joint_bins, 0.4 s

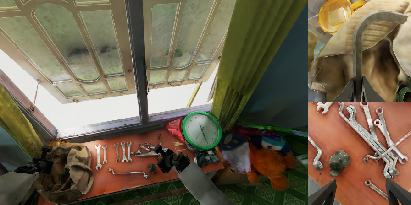R joints -1 -12 33 82 12 -41 24, 479 18 118, 37 39 -84, 77 -64 3, 66. L joints -1 56 -29 -61 45 15 4, 475 663 115, 56 16 -82, -9 -96 -25, 11. Torso joints -30. Base. Camera 159 61 1002, 65 0 -76, 0 -100 0

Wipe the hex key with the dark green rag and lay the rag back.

128 128 128 128 128 128 128 191 134 122 125 138 124 125 130 0 128 128 128 128
